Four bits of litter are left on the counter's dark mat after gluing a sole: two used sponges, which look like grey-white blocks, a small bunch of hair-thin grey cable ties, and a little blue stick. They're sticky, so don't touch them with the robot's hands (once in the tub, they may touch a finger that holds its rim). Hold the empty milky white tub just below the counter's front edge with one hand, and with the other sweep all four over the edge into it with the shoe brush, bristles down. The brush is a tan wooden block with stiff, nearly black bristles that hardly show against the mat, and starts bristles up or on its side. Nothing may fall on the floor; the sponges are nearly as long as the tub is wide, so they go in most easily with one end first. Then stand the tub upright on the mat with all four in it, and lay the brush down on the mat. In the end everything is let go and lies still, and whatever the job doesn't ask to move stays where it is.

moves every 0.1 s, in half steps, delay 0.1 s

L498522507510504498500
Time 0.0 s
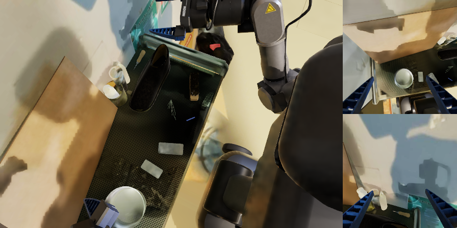C572 R487627364404527511511500599101e585653321 L461597234450581531551499586101e509552150

L499544515519510499500
L502582523529514498493
L503602531539518496493
L513618534538520494491
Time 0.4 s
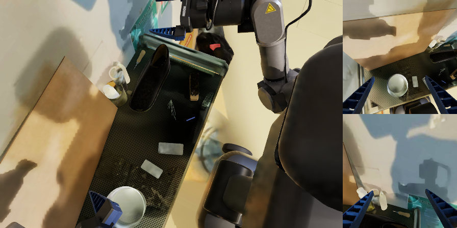C572 R487627364404527511511500599101e585653321 L460610240454572552560481578095e510565143

L517620539537518497495
L528618545533516496492
L536616546528516496494
L548610555519518499491
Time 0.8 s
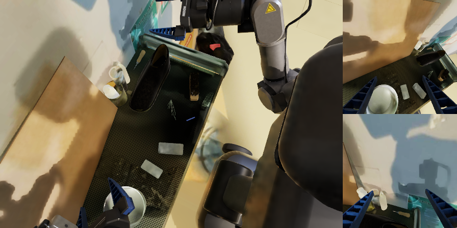C572 R487627364404527511511500599101e585653321 L464632250462555574568463563085e512583138

L556604565513518501494e480666510
L566594591515522505492e491722522
L580586607512524504494e499710549
L576564600507522506493
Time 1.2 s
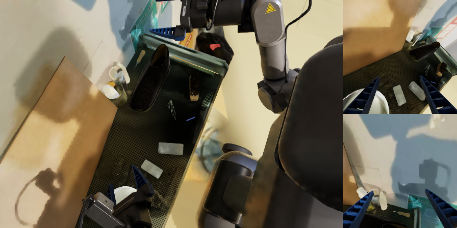C572 R487627364404527511511500599101e585653321 L473650261469550581576462553076e510605141

L566556593501520508495
L569548594497520510493
L572542595496522512495
L574536596494524513494
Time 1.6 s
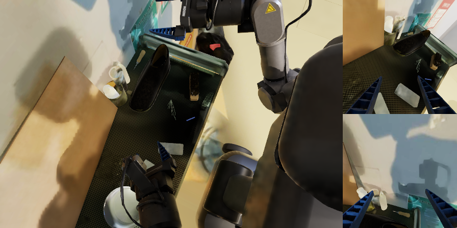C572 R487627364404527511511500599101e585653321 L487662280477549584586469541068e509630156

L574534596490524514500
L573528599491526516495
L574526601491526516500
L571524599489526517495e491534621
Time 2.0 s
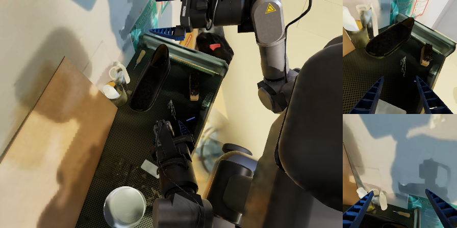C572 R487627364404527511511500599101e585653321 L502669299486553584594481527061e506643177

L572520601489528517500
L569518598489528517500
L565516593489528517500
L547512570492520512500
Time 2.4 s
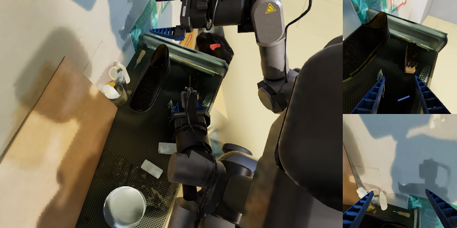C572 R487627364404527511511500599101e585653321 L516674319496559581599494509057e504646200

L533508548493514509500
L515504522496508506500
L505498509e489490511
hold
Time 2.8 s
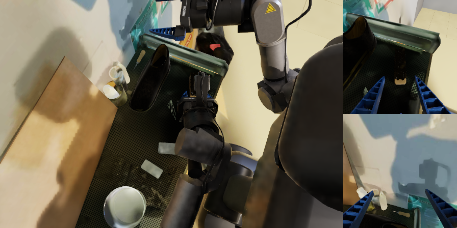C572 R487627364404527511511500599101e585653321 L522676327500562579600500500057e503644212

hold
hold
hold
L501518504500500500495
L503534507500500500495
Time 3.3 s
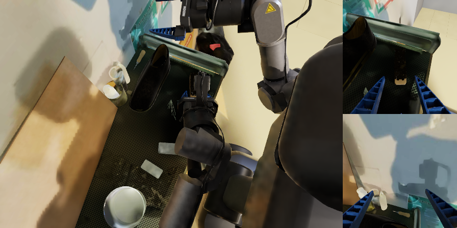C572 R487627364404527511511500599101e585652321 L521676328500562579600500500056e502644212

Re533492520 L505548509
Re546488526 L506552511
R501508497 L505544513e499498509
R501504497 L504534516e493492515
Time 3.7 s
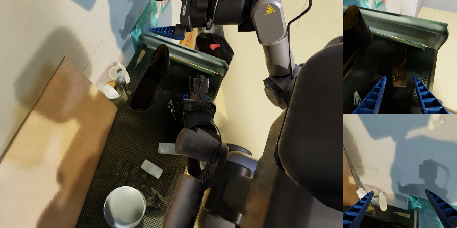C572 R487627365404526511512500599101e590651324 L522686330500562579600500500053e505645213

Re523492515 L499524520
Re527490516 L501522519
R501504497 L502510512502502499460
L501502504502502499460
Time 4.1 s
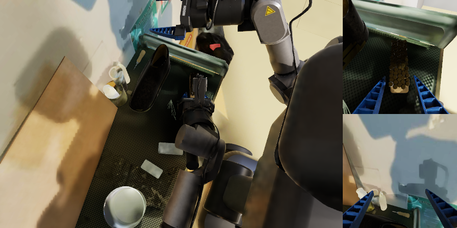C572 R488627365404527511512500599101e593650326 L522691333500562579600500500046e504644216

L500500500500500500461
L498502501498500501470
L498502501498500501470
L497500499500500500470
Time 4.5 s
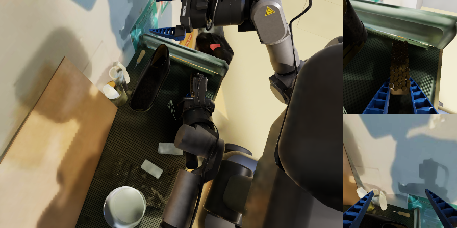C572 R488627364404527511511500599101e594650326 L522691334501562579600499499031e504644216

R504500492508496505500 L499476496
R504500483517490511500 L500450494
R512506470527484516494 L499408492500500496490
R516506462538480522494 L494386485499498492490
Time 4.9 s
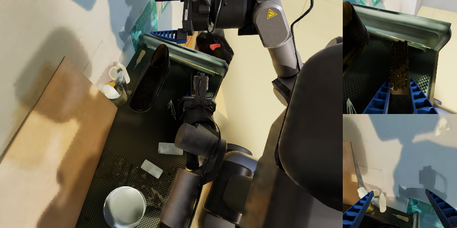C572 R488625361402519508506489599100e597650323 L523685332502563578600498499031e502642215

R521512458541476525491e566492460 L485386478500496472490e439450491
R522512456544474526494e557490470 L481398466500496453490e436450471
R524516455546476526492 L465410462505494451490
R522510451548474531494 L469414462513492448490
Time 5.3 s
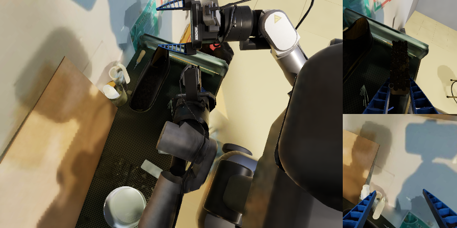C572 R492625351400500492493456590089e607650316 L521664326516562577596473502031e492635211

R522508449548472531492 L466428455517490447490
R521502454549472533494e491502510 L465432453520490450490
R519500454548472531492e491498527 L464440449522492451490
R518508451548472527494 L463440447524492450490
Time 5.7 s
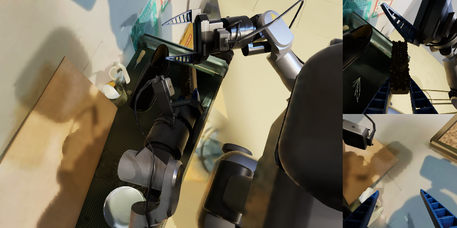C572 R496626340407484468491424565079e605651314 L515648316532542585579439500031e490634195

R517504449549472529492 L458444445524490450490
R516500451550472531494e484490549 L461450440526492450490
R517498453550472532492e489484557 L462454433524492450490
R519504448549470529495 L463458429522492451490
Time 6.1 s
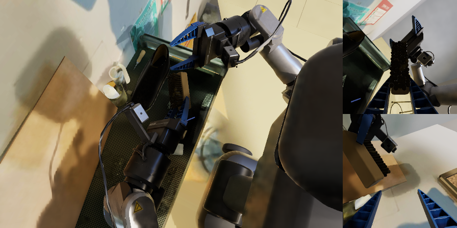C572 R500626329420481443501405531069e602650321 L509636305539512591553416489031e499639180

R519502448549470529492 L471468440518494463490
R518500451552470530494 L477480455512496474490
R516502456547474528493e493472556 L489488476506498487490
R514502458541476525495e505466558 L495496493
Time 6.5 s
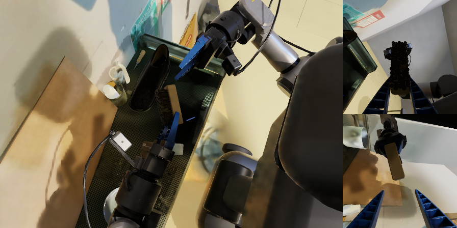C572 R505626318437490423520402497059e598647330 L504630294537493593533407481031e509643174

R512504468530482517500
R507502478521488511500
R504502488511494507500e505486519
R500500496e507488514
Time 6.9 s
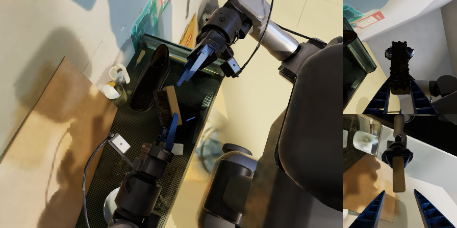C572 R507627313447499415532407481056e598643338 L503630293536493593532407480031e510644173

hold
hold
hold
R491500486
R483500470
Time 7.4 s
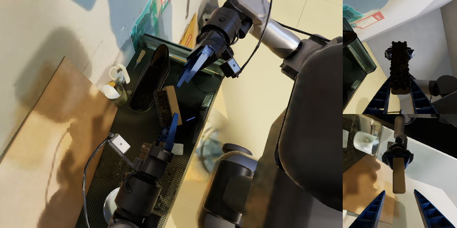C572 R506627312447500415532408480056e599641339 L503630293536493593532407480031e510644173

R478500459500502500495e508494504
R475500456500502500495e512490510
R482506458
R482504464
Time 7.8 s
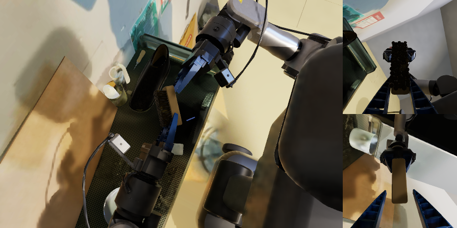C572 R502627305446500416532407480051e600641339 L503630293536492593532407480031e510644173

R489498481498500501460
R497498493498500501460e505494507
R499500498500500500463e507492508
R501500497500500500470
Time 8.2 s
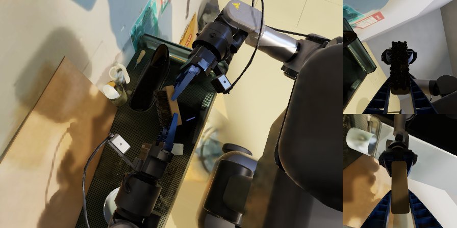C572 R500627301446499416532407480031e599641339 L503630293536492593532407480031e510644173

R502500499500500500470
R500500500500500500470
L500500500500500500520
L500500500500500500520
L500500500500500500517
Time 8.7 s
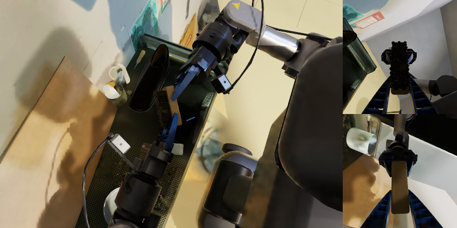C572 R500627301446499416532407480031e600641340 L503630293536492593532407480040e510644173

hold
hold
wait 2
L489504476
L481506454
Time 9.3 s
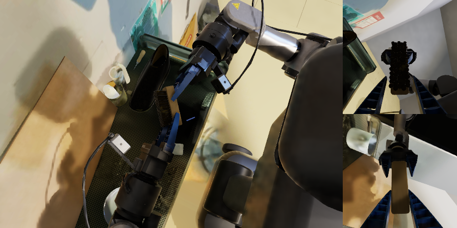C572 R500627301446499416532407480031e600641340 L503630292537492593532408479050e510643171

R503508503498504490490 L479506437494498507500
R505514509495508481490e534480511 L487502430488496513500
R511526517491516469490e555472510 L512520417481492530496
R518538519486522456490 L532540407478488544500
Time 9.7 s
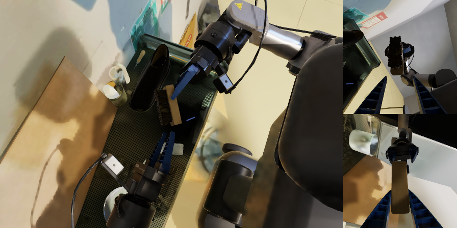C572 R500629303442502418522404482031e604638341 L501631280535500594540409485049e514638162

R522546524484526446490 L533560398480486548495
R523550528483528442490 L527570394483484545500
R523552528482528440490 L512578395480482544500
R525552527482528440490 L504580396478482544500
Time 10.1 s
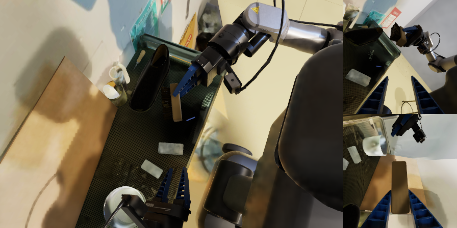C572 R503638308431517430480402496031e616630342 L506643259521523595570428502044e532628145

R525552527484528440490e536440521 L488576404476482545500
R525552527484526440490e522438526 L475570415476482543500
R521546528483526442490 L455558431474484544494
R523548528485528442490 L440550443471486543494
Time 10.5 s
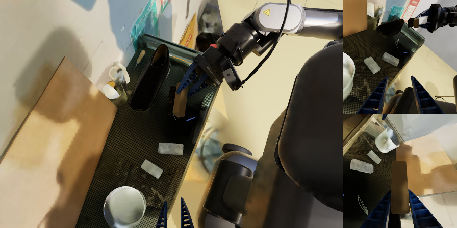C572 R508650315431542441437425521031e622615349 L501659239496544590590462523042e553619139

R524550525485526442490 L425532464469492543495e487480488
R526550524484526440490 L416522480468494540500e453486483
R523552528484526440490 L431508493475498531500
R521550528485526442490e448450538 L450502504482502521500
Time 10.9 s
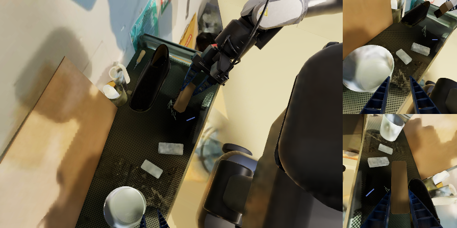C572 R513661321443563448418464545031e617600358 L486665234477559578594494533037e551617138

R519542527485524448490e451470529 L474500503491502510500
R515534522488518457490 L495498504
R508524516491514469490
R504516511494510479490
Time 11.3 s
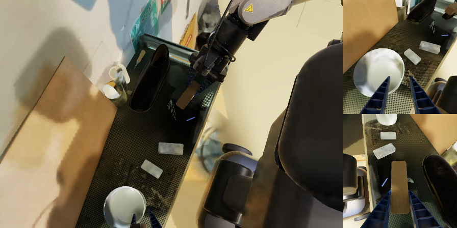C572 R517668325457574449419493559031e610594364 L482665234474560575595499532037e547617137

R502508506497504491490
hold
hold
hold
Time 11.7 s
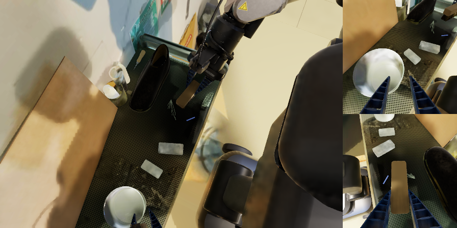C572 R517669326460576448421500561031e607593365 L482665234475560575595499532037e546617137

hold
L494510513500500500495
L491522527500500500495
L488528536501500502494
L489528540
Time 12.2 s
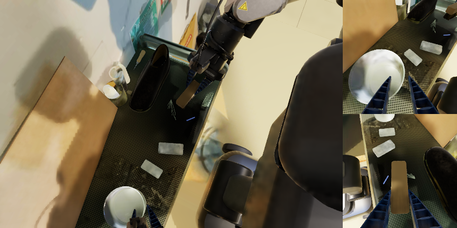C572 R517669326460576448421500561031e607593365 L481668238474561575595500532032e544621139

L491526538502500499495
L491522533
L494512519500500500472
L498504507500500500473
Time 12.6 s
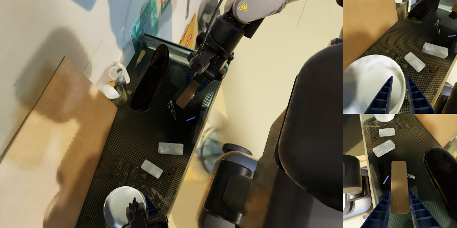C572 R517669326460576448421500561031e607593365 L479673244474561575595500532020e540628143

L500500500500500500487
L500500500500500500492
L500502500500500500492
L500502500500500500492
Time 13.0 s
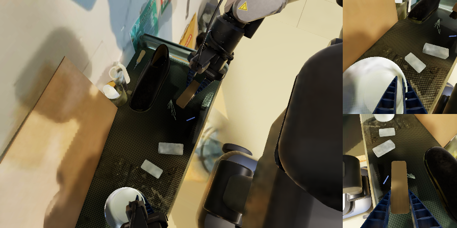C572 R517669326460576448421500561031e607593365 L479673245474561575595500532009e540628144

L506484500502502499492
L513466500501506497492
L557472494503526497492
L596486490506542498492
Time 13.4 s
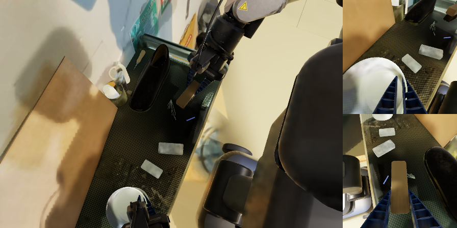C572 R517669326460576448421500561031e607593365 L483669245479560577596499526008e539625142

L618500484504548492492
L618498486505550492492e499454479
L618498486506550493492
L622500484505550492492
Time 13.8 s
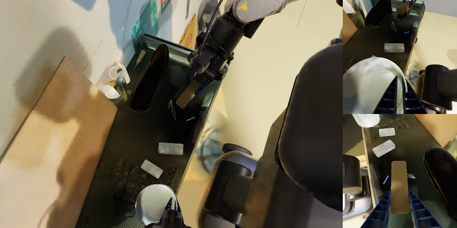C572 R517669326460576448421500561031e607593365 L507668242511557582599496490008e539616136

L623498486505550492492
L621496487505550492492
L596518524504544499492
L574542556501538504492
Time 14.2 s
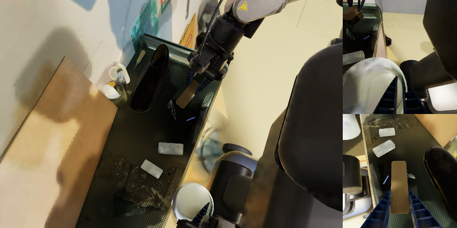C572 R517669326460576448421500561031e607593365 L532669240542553573589492455008e536616137

R504510492500510500490 L553554580503532507492
R508522486500518500490 L540562592501528508492
R517534477499524498490 L537566599502528510492
R520540473499530498490 L537566599502528510492
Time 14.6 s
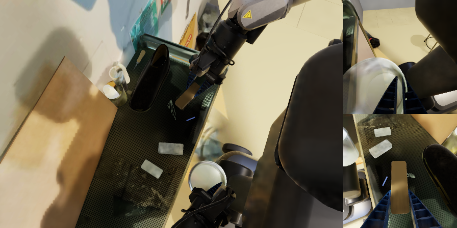C572 R517672325454575453427499569031e609592364 L542682255554557562577496436008e526635152

R524542468499532498490 L538566597501520508492
R523540466499532498490 L538566597498514507492
R520532467497522499490 L540560590497502503492
R513528472498518501490e550574462 L536554585499492503492
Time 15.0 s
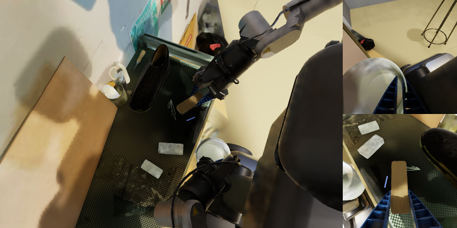C572 R521681320445576465446500584031e614594362 L550698277557562554569500428008e522649175

R507522485498512501490e534556470 L521536556500492500492
R499514492 L506518534
R499514498 L488508519
R499514498 L482498515
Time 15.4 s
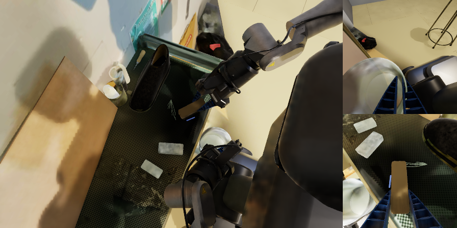C572 R522685318443576468451500587031e619602357 L553703285555562556571499430008e525653183

R500510500 L486496509
R503508501 L494496507
R503508501 L500498504
R503506501 L500498504
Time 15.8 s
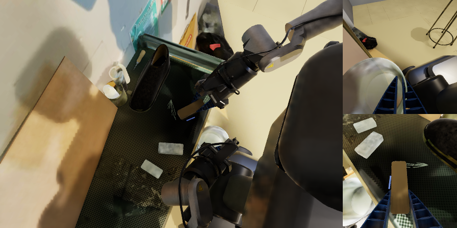C572 R521685317443575467451500587031e618604357 L551703286555562556571499430008e524653184

R505506502 L500496504
R505506502 L500496504
R505506502 L500496504
R505506502 L500496504
R505506502 L500496504
R505508502 L497498503
R505508502
R505506502
R505506502
R512504487501494497490
R519502471501486497490
R538502452499476498490
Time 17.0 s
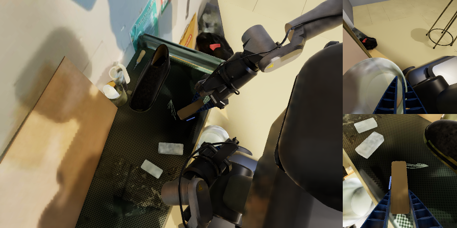C572 R521685316443575467448499586031e618603358 L551703286556562556571499430008e524653184

R552504438499470496490
R561508439498470494490
R561506441498472494490
R552506457500478496490
